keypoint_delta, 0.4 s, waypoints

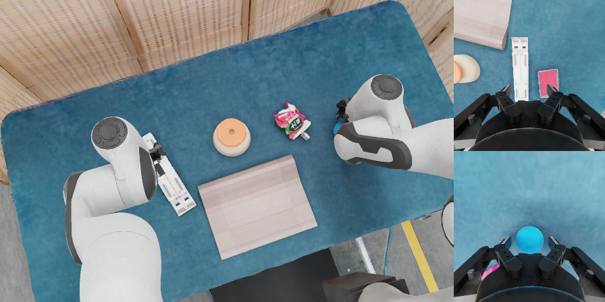R 354 1169 362, 0 100 0, 31 0 -95, 85. L -227 1066 225, 0 100 0, -84 0 -54, 80. Camera 1206, 0 97 25, 100 0 0

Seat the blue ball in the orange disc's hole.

R500500500500500500500500500 L486468496508501503500499497
